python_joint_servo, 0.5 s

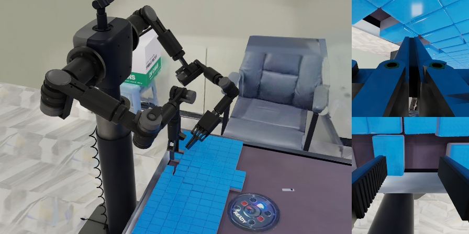R joints -21 88 7 -85 69 94 80, 351 -69 61, 0 0 -100, 3 -100 0, 54. L joints -128 -89 140 -71 -79 85 -102, 400 -3 70, -45 -65 -61, 82 -57 0, 0. Camera 872 -1473 1293, -28 78 -56, 94 34 0
right.servo_j([-0.365, 1.544, 0.115, -1.490, 1.199, 1.639, 1.395])
right.gripper.move(0.054)
left.servo_j([-2.227, -1.554, 2.443, -1.243, -1.386, 1.475, -1.784])
left.gripper.move(0.000)

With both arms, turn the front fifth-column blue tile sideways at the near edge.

right.servo_j([-0.386, 1.601, 0.106, -1.431, 1.175, 1.627, 1.399])
right.gripper.move(0.055)
left.servo_j([-2.224, -1.562, 2.444, -1.226, -1.380, 1.467, -1.770])
